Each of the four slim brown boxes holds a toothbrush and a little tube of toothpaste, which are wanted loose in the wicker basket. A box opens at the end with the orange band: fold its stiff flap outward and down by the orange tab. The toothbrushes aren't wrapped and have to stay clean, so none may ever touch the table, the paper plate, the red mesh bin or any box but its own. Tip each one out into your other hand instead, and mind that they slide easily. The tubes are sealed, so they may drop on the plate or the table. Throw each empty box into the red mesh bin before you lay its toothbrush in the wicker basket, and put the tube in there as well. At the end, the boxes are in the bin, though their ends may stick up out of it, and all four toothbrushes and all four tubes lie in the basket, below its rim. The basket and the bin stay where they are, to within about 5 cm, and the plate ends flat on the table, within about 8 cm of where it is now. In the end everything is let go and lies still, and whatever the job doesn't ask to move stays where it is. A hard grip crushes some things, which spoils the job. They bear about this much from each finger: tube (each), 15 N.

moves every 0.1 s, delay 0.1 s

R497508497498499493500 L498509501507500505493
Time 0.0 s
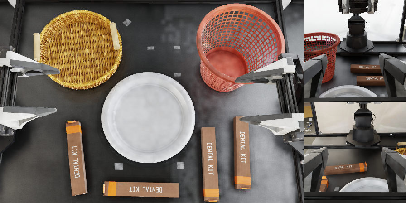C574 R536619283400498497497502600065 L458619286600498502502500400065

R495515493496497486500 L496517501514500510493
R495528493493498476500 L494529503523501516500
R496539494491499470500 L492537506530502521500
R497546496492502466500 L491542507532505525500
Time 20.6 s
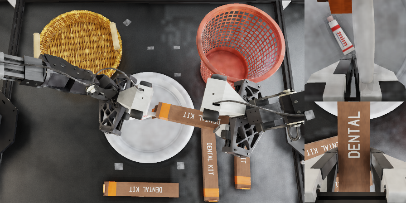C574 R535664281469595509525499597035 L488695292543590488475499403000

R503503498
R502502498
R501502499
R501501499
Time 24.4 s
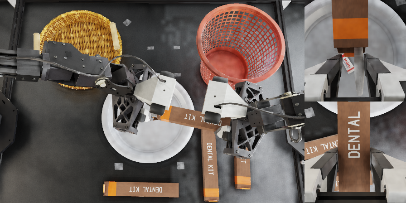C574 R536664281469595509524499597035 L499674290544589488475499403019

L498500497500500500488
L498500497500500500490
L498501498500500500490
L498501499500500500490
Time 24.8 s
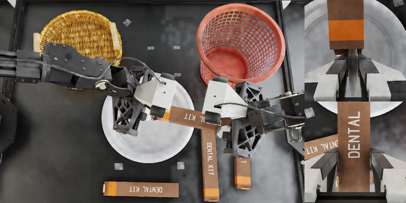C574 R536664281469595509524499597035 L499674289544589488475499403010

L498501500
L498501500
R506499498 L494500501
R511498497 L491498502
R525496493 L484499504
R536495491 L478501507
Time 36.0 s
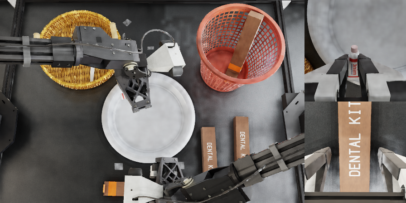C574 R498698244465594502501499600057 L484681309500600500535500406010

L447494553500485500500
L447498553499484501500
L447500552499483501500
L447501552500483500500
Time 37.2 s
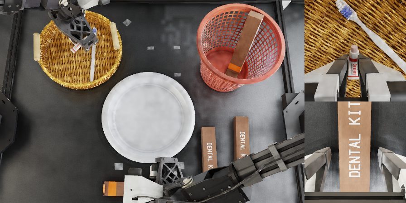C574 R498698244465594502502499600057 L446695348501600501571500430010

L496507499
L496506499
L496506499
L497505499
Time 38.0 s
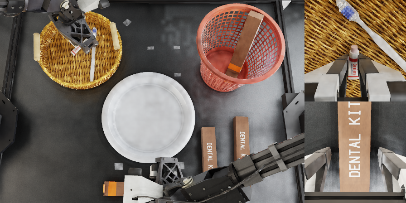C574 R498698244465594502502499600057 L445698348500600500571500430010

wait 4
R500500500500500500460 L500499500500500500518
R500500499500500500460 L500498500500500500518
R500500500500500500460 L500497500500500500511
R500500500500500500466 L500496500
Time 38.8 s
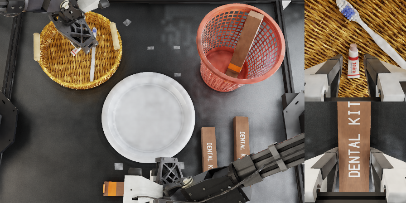C574 R498698244465594502502499600035 L445698348500600500571500430026

R500500500500500500466 L501482500
R500500500500500500466 L502468500
R501487501 L511450493502505497500
R502472502 L520439486503510495500
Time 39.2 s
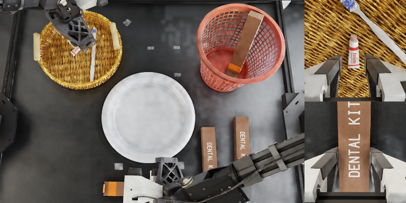C574 R498698244465594502502499600035 L444692347498600499571500430027

R513457514500501500490 L532444472504517492500
R522446524500503502490 L541453462504522490500
R535454538501505502490 L546463456504525489500
R544466545502506502490 L548469453504525488500
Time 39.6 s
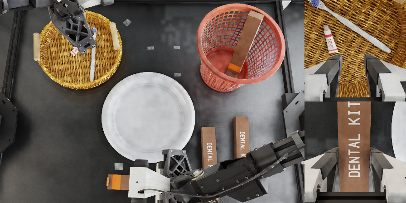C574 R503685250465594503504498600035 L453676337507600501555497417027

R548474548502507503490 L548472453504525488500
R549476549501507504490 L549473453504525487500
R549478549500508505490 L549472452503524487500
R548479549500509507490 L549472451503524487500
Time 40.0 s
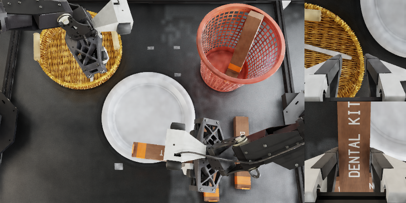C574 R518675266462592508513497599035 L469668321519598501527495404027

R540484540500508506490 L549471451503523486500
R532489531500507505490 L550471451502523486500
R519497517501504503490 L550472450502522486500
R510502507 L550473449501521487500
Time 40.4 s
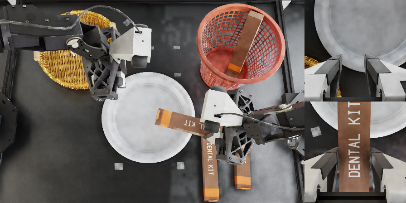C574 R531668280455589511523499597035 L484660304533594496497496400027

R505505502 L542476456501517488500
R504505501 L534481465500513490500
R503504500 L521486480500507494500
R503504500 L512490491500503496500
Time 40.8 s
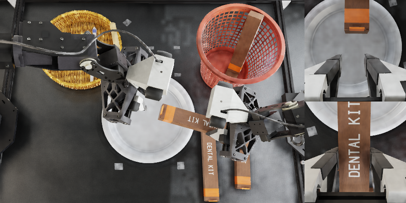C574 R532668281454588512524499597035 L496655291541590489477499403027

R502503500 L507492496
R501503500 L506493497
R501502499 L506494497
L506494497
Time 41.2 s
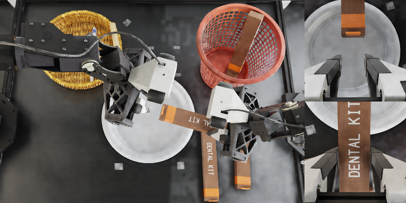C574 R532668281454588512524499597035 L498654290542590489476499403027

L505495497
L502496497
L501498498
hold
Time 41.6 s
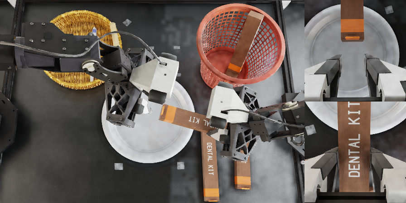C574 R532668281454588512524499597035 L499653289544589489476500403027

hold
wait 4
L510506498500500500473
L519510495500499500473
L522515493500500501486
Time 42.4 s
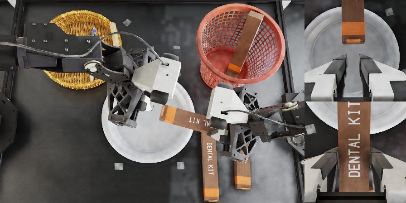C574 R532669281455588512524499597035 L501653289544589489476500403007

L521516493
L515516496
L509517498
L502512500
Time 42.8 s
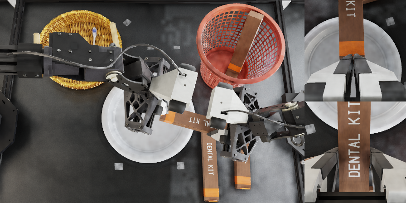C574 R532669281455588512524499597035 L507659287544589488475500403000

L498508501
L490504503
L482504504
L477503506
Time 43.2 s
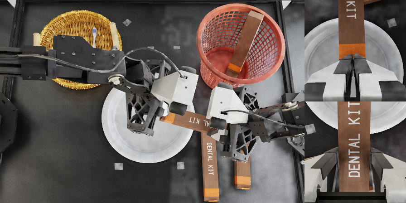C574 R532669281455588512524498597035 L507661287544589488475500403000

L475504507
L477511508
L479517509
L485523507
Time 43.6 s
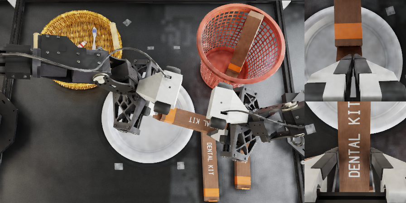C574 R532669281455588512524498597035 L501663287544589488474500403000

L489525506
L498524503
L503526501
L502519501
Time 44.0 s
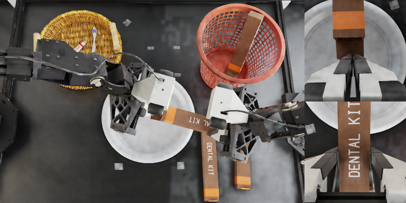C574 R533669281455588512524498597035 L499669288545589488475500403000

L499512501
L497506501
L497505501
L497505501
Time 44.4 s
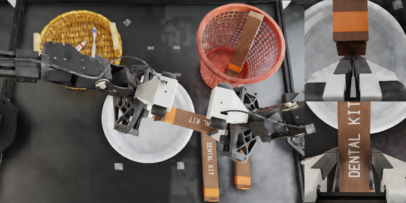C574 R533669281455588512524498597035 L500672289544589489475500403000

L497505501
L497504501
L497504501
L497503500
L498503500
hold
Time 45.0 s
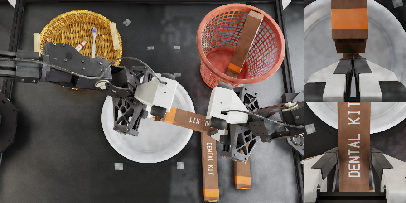C574 R533669281455588512524499597035 L500673288543589488475499403000

hold
hold
R500494501498500494490 L494507502
R500487501497500488490 L489514504
R497481502496501485490 L485527506
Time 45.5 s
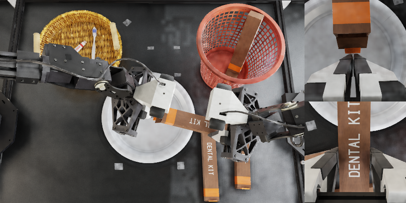C574 R533668280459590511522498597035 L498675288543590488475499403000

R496479503495502485490 L483536507
R495479502495502485490 L487541506
R494479502495502485490 L491542504
R494481502495501485490 L495532502
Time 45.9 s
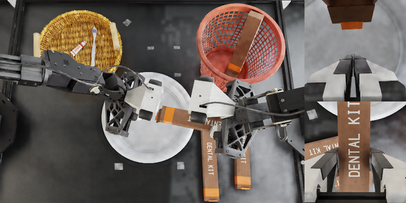C574 R533663281475596508522498597035 L493686290543589488474500403000

R494482502495501485490 L497522501
R494483503496501486490 L499511501
R493482503496501486490 L499504501
R492482503496501486490
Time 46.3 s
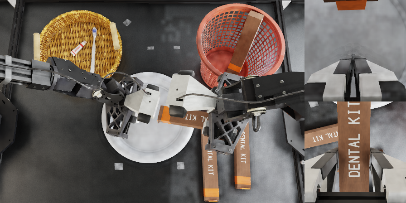C574 R531657281496600503523498597035 L492695290543589488475499403000

R492483503495501486490
R494487503496501492490
R497491503498500497490
R498494501
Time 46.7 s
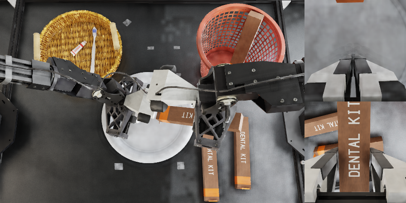C574 R529653281510599499523498597035 L492695290543589488475499403000

R499495501
R499496501
R499496501
R499496501
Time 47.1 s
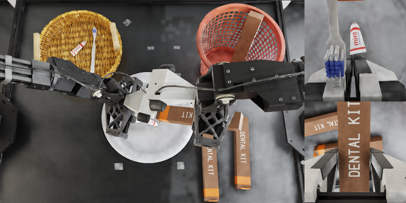C574 R529652281511599499523499597035 L492695291543589488475499403000

R499497501
R503506500501501507490 L499500500
R508516498503501513490 L498500500
R512522497504500516490 L498499501
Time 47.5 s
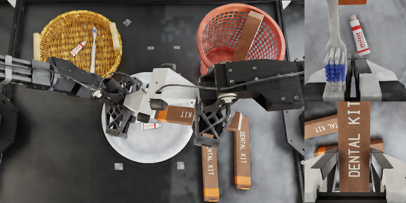C574 R528653282506600499523500597035 L492695291543589488475499403000

R513525495505499517490 L498498502
R512527495505499517490 L497498501
R511528495505499517490 L498497501
R508519497503499511490 L500497501
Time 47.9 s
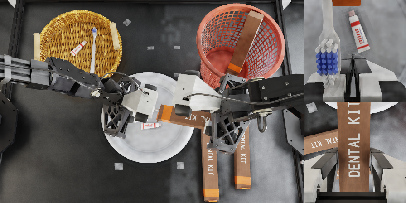C574 R531661281488599503524500597035 L491696291542590488475499403000

R505510497502499505490 L501497501
R504505499 L501497501
R504504498 L501497500
R504503498 L501496500
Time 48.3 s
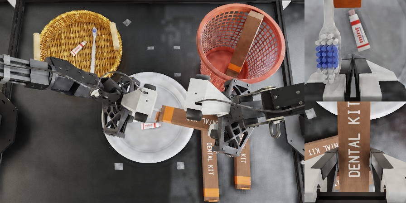C574 R532664281478597506524499597035 L490696291543590488475499403000

R504503497 L501497500
R502503498
R501502499
hold
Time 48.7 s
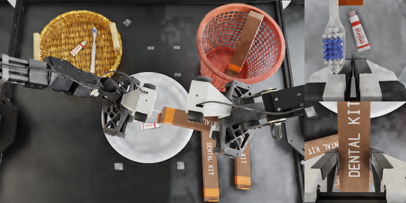C574 R533665281478597506524499597035 L490695291543589488475499403000

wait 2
L498494500500500500540
L496488501500499499540
L494478502500499500540
L493470502500499500529
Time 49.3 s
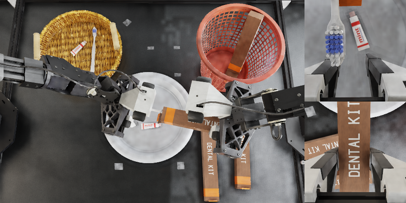C574 R533665281478597506524499597035 L490692291544589489475500403037

L494467502500500500516
L497466502500500500506
L509471499
L520474497
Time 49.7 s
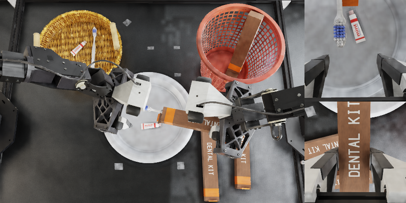C574 R533665281478597506524499597035 L488681291543589488476499403059

L529482494
L535487490
L531495489
L525497491
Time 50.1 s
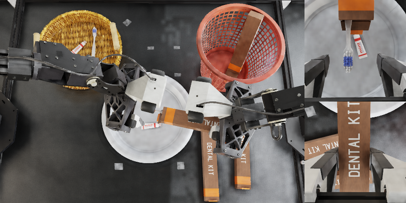C574 R533665281478597506524499597035 L495675291544589489477499403059

L515499494
L509500496
L506500497
L504501498
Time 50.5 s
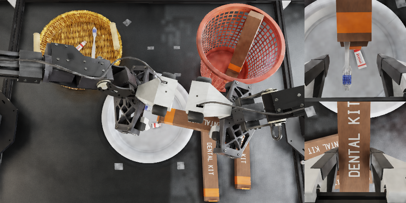C574 R533665281478597506524499597035 L500674289544589489476500403059

L504501498
L504501498
L503500498
L503499497
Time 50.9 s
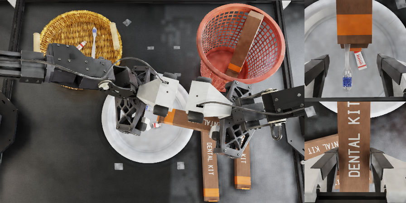C574 R533665281478597506524499597035 L501674289544589489476500403059

hold
hold
hold
hold
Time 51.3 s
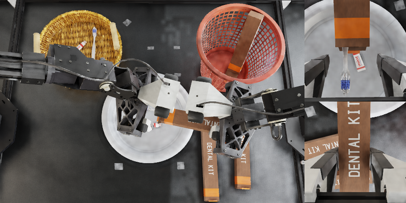C574 R533665281478597506524499597035 L501674288544589489476499403059

L500499502500500500460
L501500503500500500460
L501501504500500500460
L501500505500500500474
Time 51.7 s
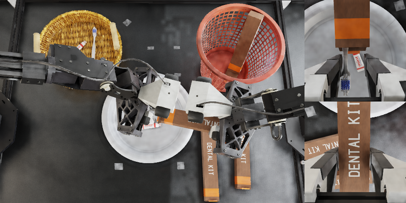C574 R533665281478597506524499597035 L501674288544589489476499403019

L500500505500500500488
L500500506500500500495
L500500505500500500495
L500499504500500500495
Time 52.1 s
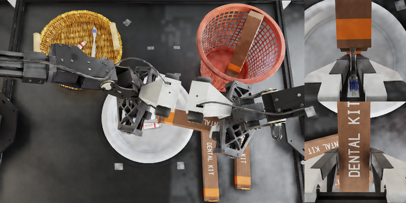C574 R533665281478597506524499597035 L502674289543589488476499403006

L500500504
L500500504
R506499498 L497499504
R512499497 L493498503
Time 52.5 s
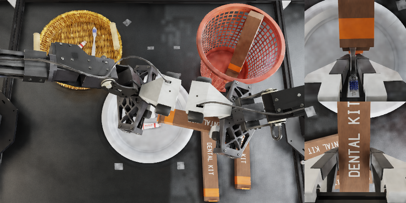C574 R533665281478597506524499597035 L502674290543589488476499403006

R526497494 L484499504
R537495491 L476500505
R544494488 L471501507
R547494488 L469503508
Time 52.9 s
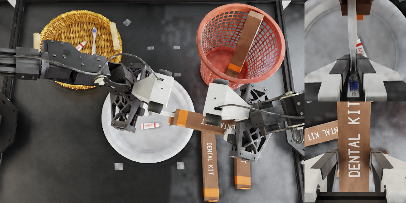C574 R542663278477597506524499597035 L497675291543589488475499403006

R547481492495505501490 L463499514498491501495
R545467496490510503490 L458495520497482504495
R538453502484517505490 L459492526496473505495
R532445505480521506490 L461494527495470507495
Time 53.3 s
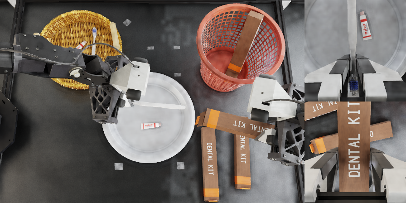C574 R558654275474596500531508595035 L485673297543590492490496401006

R524438510478526507490 L463495527495468506495
R520435511478527508490 L465496527496467506495
R516441516480530506490 L467497527497467505495
R514448521480533504490 L467498526498467505495
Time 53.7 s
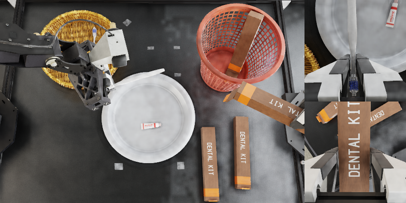C574 R568633279462592486556535575035 L474670306539592503532490406006

R508461529481537500490 L468500526498466505495
R504470535482539497490 L468501526499466504495
R498482540479536494490 L468505526499467505495
R494492544475533492490 L469508525500467505495
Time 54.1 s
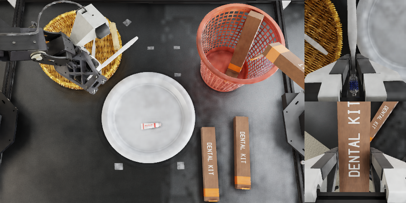C574 R571620289455588485582547533035 L464668316531594515570488430006

R488499548469526490490 L470511524501466506495
R484503547464519490490 L470514524501466506495
R478508543460509492490 L470519523502467507495
R475510541458503494490 L469524523503467509495
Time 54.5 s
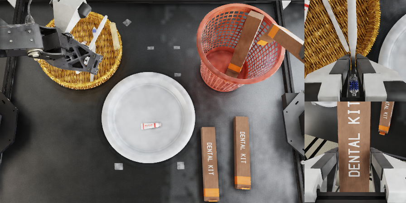C574 R568620305459585466591539489035 L455670324519595526594491467006

R470513537457496496490 L474523518503474509495
R467514534457493498490 L479520513503480508495
R471513527465492500490 L485514508502490506495
R476510521473493501490 L490509504501496504495
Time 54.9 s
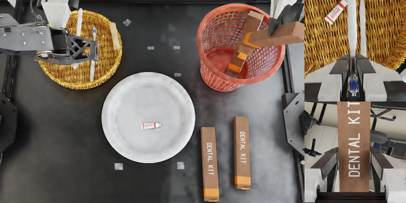C574 R558625317467561428594523476035 L449676330503595532600497498006

R485503511485495502490 L493507501501499503495
R492499504493497502490 L493506500500500503495
R497497501498499502490 L494506500
R498497501 L494506500
